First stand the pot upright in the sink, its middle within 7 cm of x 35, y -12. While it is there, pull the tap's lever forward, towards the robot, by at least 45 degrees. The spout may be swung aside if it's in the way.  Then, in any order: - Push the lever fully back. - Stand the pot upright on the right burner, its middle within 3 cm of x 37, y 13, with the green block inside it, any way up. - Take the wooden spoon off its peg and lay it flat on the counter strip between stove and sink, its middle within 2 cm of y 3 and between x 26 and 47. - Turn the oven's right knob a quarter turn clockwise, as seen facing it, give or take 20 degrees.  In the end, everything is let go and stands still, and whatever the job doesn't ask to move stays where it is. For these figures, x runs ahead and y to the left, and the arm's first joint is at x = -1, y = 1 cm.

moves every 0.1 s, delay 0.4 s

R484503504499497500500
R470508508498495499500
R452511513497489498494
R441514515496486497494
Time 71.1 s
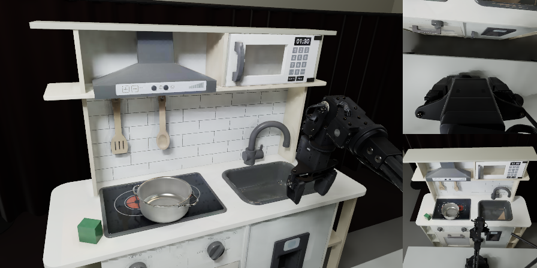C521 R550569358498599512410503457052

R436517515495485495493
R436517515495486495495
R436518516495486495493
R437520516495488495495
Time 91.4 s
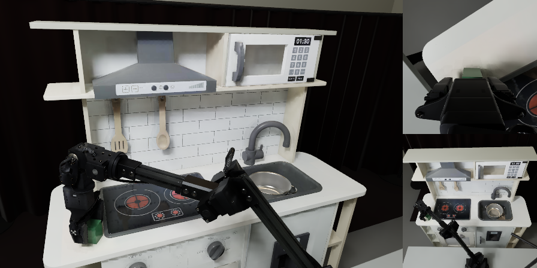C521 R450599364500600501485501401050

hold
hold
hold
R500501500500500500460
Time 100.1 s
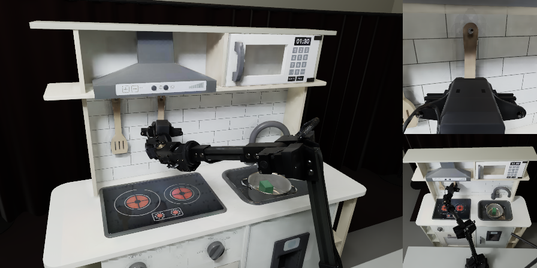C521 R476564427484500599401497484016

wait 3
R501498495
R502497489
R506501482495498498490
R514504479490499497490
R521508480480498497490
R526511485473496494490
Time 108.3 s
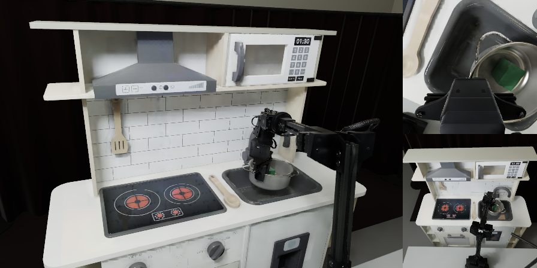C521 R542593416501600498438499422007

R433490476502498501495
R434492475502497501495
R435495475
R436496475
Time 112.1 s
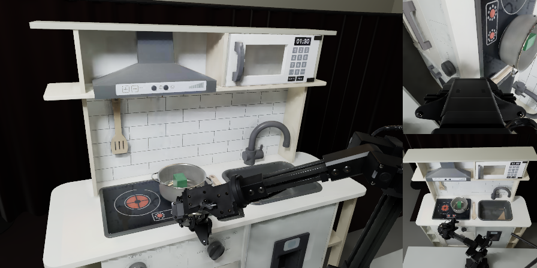C521 R509597369512566574527570434029

R508533500522471481500
R506532503522473480500
R503527507516481481500
R502523510511487484500
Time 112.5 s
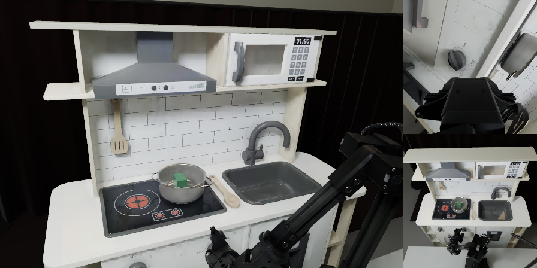C521 R516609367486536592558578478029

R502514514505495491500
R503510516501500494500
R501503514
R501503512
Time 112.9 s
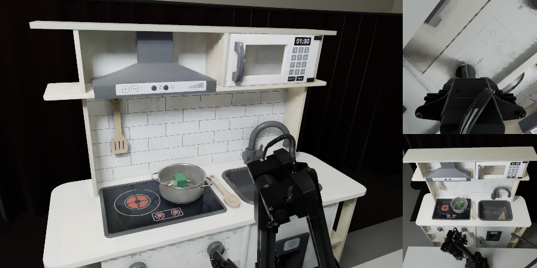C521 R514617369461515591571567519029

R499502507500501499494
R500501503500501499494
R500501500500499499488
R499501500500499499488
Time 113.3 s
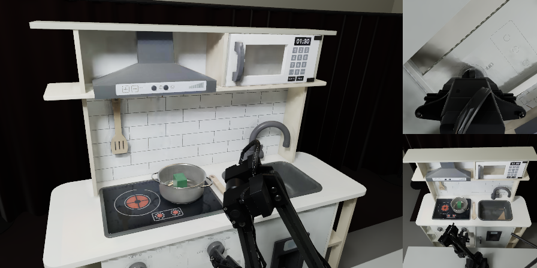C521 R515620374462516591574564519029

R500501500500499499490
R500501500500500499492
R501501501500500499494
R501502500499500499495
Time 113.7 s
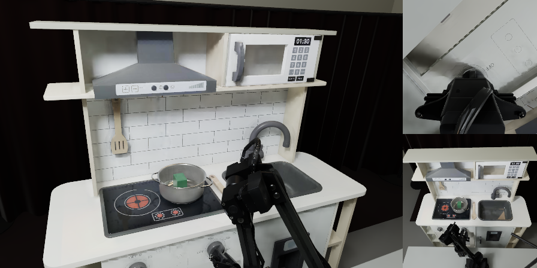C521 R515619374462515591574564520015

R501501500499501499495
R501501501500501499495
R500501500499500499504
hold
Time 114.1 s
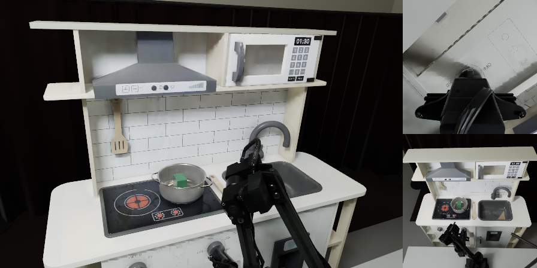C521 R514619374461514591574564521010

hold
hold
R501501500495502510500
R501501500492504520500
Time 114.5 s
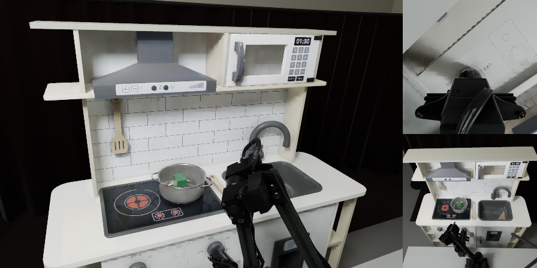C521 R514619374461514591574563522010

R500501501489506529500
R500500500486506534500
R500500500485506535500
R501500500485507536500
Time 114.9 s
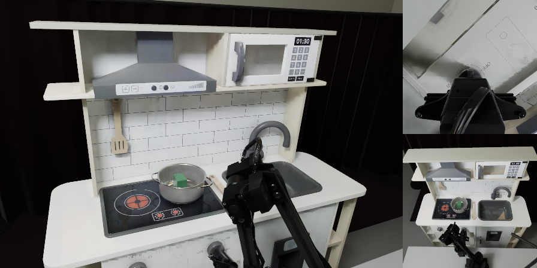C521 R514619374461514591565574516010

R501500500485507536500
R500500500485507536500
R500501500485507536500
R500501500486507536500
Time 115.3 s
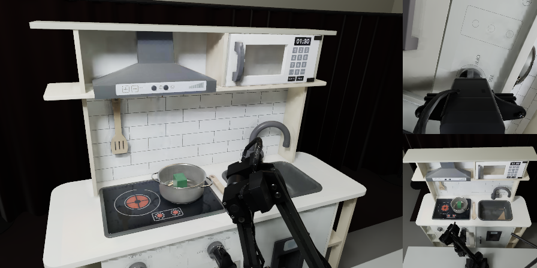C521 R514619374462514591517598492010

R500500500488506529500
R500500500490504523500
R501501500495502512521
R501500500499501502521
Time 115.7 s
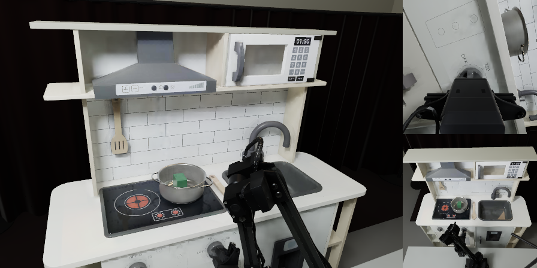C521 R514619374462515591462587470010

R500499500501500501513
R498497500
R498497500
R499497500
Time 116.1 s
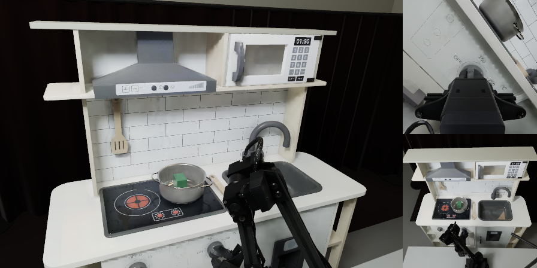C521 R515620374464518591445575464029

R499497500
R499498500
hold
hold
hold
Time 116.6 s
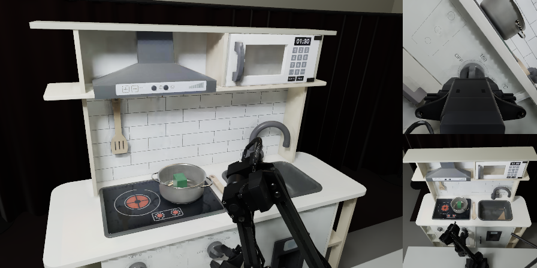C521 R515620374464518591445575464030

R502499494
R504497489
R504495483
R506494478
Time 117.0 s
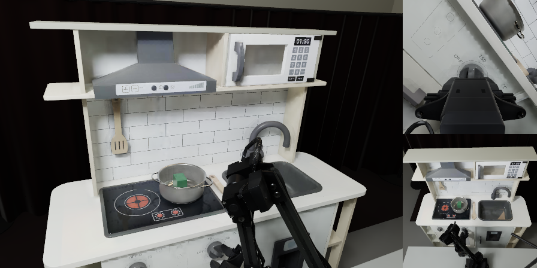C521 R515620374464517592445575464030

R504494477499497499500
R502494478499496500500
R500496486499496500500
R498499494499496499500
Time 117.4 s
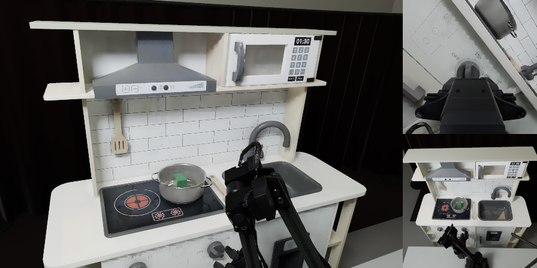C521 R518618370467515593443575467030

hold
hold
hold
hold
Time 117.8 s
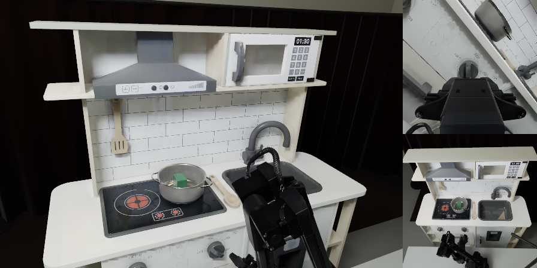C521 R518616364464515592443574465030

hold
hold
hold
hold
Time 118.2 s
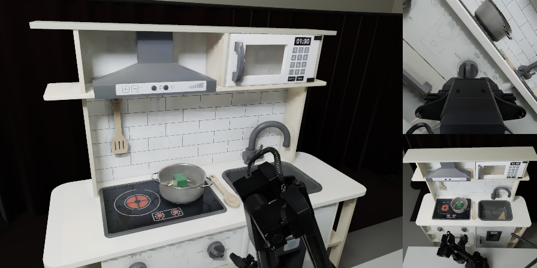C521 R519617364464516592443574465030

hold
hold
hold
hold
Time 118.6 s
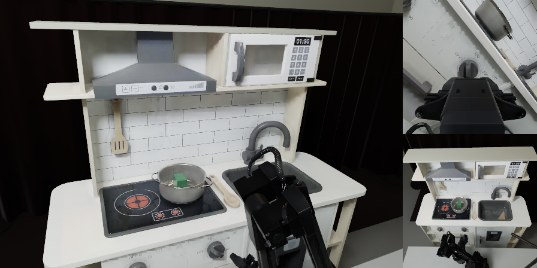C521 R519617364464516592444575465030

hold
hold
hold
hold
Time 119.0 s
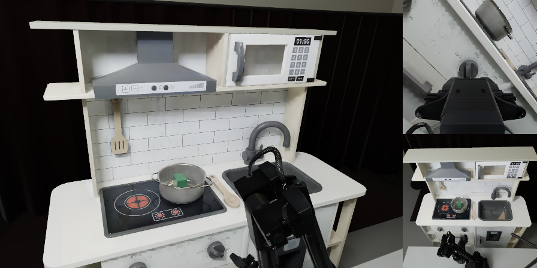C521 R519617364464516592444575464030

done
